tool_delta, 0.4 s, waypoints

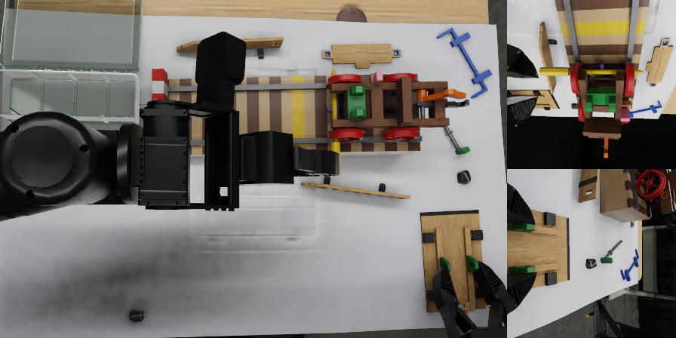R 393 676 -112, -5 50 86, 100 2 5, 52. L 141 553 42, 78 62 1, 62 -78 0, 21. Camera 699, 9 99 7, 100 -9 0

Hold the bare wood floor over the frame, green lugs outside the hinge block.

R505500497499500500460 L498500487497501501501
